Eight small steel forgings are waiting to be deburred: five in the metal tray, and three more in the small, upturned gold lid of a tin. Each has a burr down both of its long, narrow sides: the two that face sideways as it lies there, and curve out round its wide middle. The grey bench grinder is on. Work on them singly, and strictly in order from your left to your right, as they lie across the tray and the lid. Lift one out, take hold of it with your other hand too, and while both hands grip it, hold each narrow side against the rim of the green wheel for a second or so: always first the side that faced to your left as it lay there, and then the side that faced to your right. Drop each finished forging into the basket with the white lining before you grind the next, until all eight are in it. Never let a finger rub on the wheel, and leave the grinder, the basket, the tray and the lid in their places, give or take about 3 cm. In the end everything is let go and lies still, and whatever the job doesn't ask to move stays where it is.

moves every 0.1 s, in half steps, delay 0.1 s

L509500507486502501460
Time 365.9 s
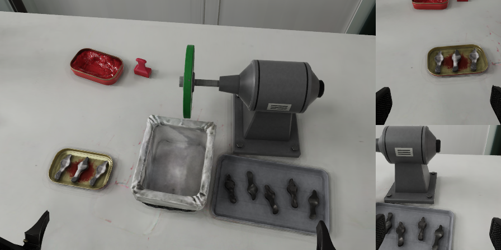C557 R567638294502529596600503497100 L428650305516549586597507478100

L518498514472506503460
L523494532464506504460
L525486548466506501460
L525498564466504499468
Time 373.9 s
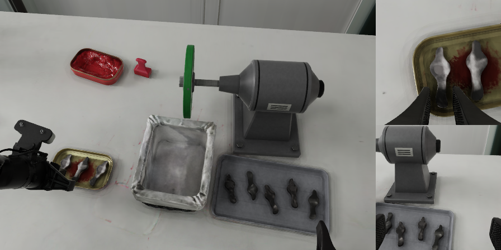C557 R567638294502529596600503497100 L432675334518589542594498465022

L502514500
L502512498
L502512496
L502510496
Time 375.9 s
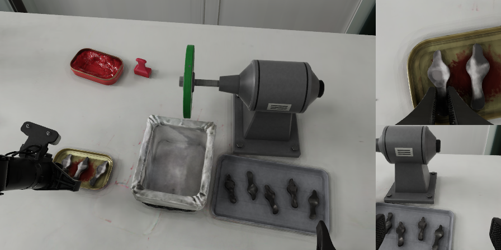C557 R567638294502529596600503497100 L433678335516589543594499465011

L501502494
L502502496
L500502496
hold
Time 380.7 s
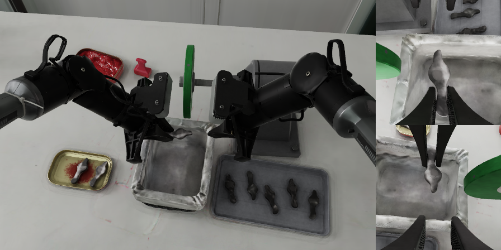C557 R514641341442580516509486599024 L492648342561579505494511401011

R492496497 L503494506
R494496497 L502498502
R494496497
R494496497
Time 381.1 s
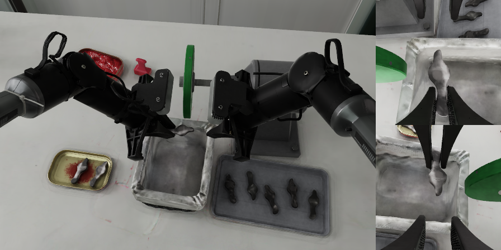C557 R513641341441580516507486599024 L493647342561579506493512401011

R496496496
R496496498
hold
hold
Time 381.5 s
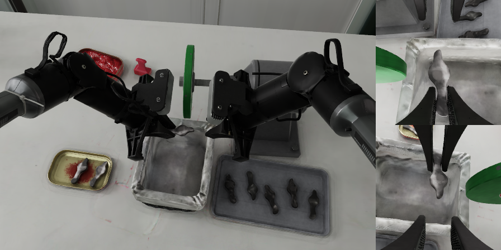C557 R512640341441579515507486599024 L493647342561579506493512401011

hold
hold
hold
hold
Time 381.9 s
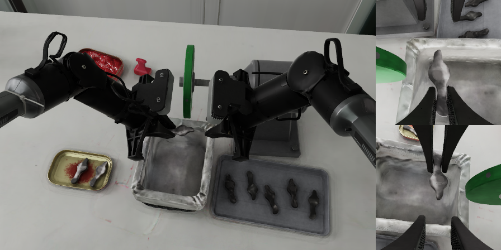C557 R512640341441579515507486599024 L493647342561579506494512401011

hold
hold
hold
hold
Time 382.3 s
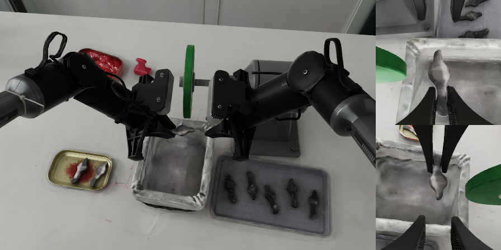C557 R512640341441579515507486599024 L493647342561579506494512401011

hold
hold
hold
hold
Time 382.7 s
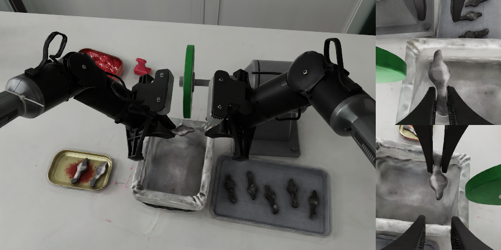C557 R512640341441579515506486599024 L493647342561579506494512401011

hold
hold
hold
hold
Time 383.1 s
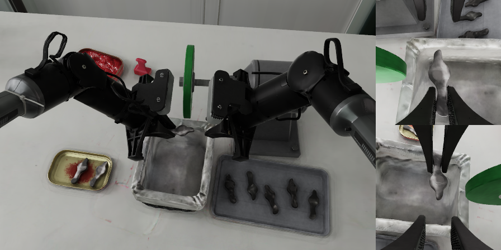C557 R512640341441579515506486599024 L493647342561579506494512401011

hold
hold
hold
hold
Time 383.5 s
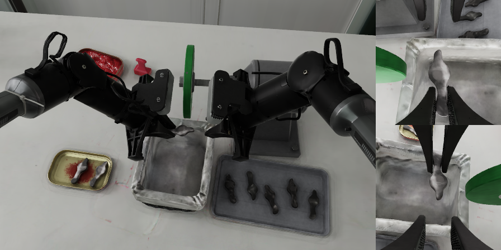C557 R512640341441579515506486599024 L493647342561579506494512401011

hold
hold
hold
hold
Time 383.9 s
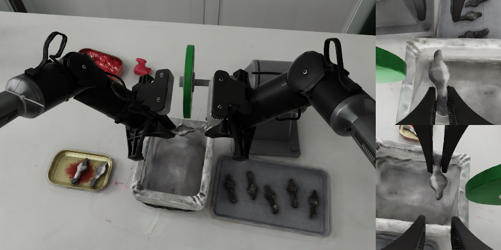C557 R512640341441579515506486599024 L493647342561579506494512401011

hold
hold
hold
hold
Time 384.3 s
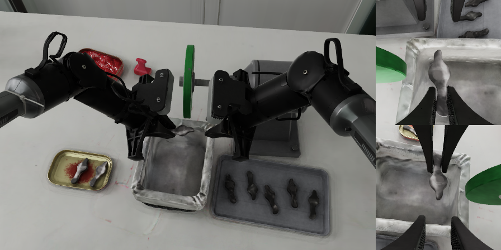C557 R512640341441579515506486599024 L493647342561579506494512401011

hold
hold
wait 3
R488512503498496502500
R477524506496492502500
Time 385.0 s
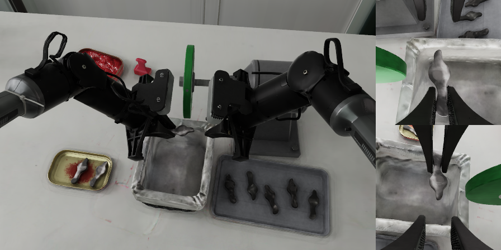C557 R512640341441579515506486599024 L493647342561579506494512401011

R467532507496490502500
R466532505496490502500
R476520504498494502500
R482516504500496502500
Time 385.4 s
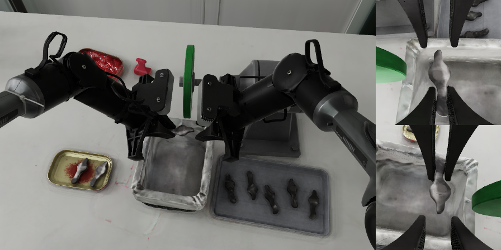C557 R507646342439579509502490599024 L493647342561579506494512401011

R483514506500496502500
R489510507
R495504507
R498500504
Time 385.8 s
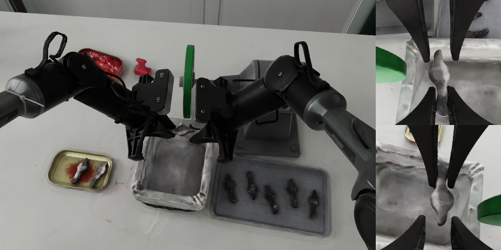C557 R505648342438578507500491600024 L493647342561579506494512401011

R498498504
R500498504504500500477
R500498504504500500477
R500498502502500500492
